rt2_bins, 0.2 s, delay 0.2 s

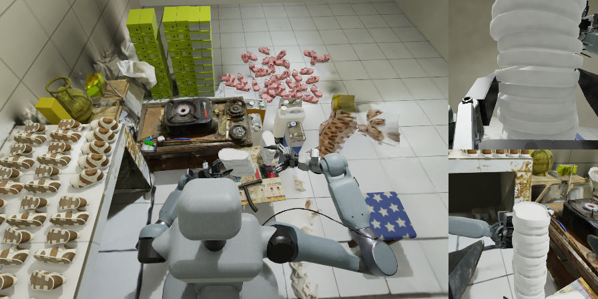R 374 -203 680, 31 91 -27, 95 -29 12, 99. L 420 -70 544, 11 -84 53, -99 -7 10, 71. Camera -166 -37 1580, 55 0 -84, -2 -100 -1

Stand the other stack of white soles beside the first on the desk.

0 128 128 128 128 128 128 6 127 122 134 130 123 124 178
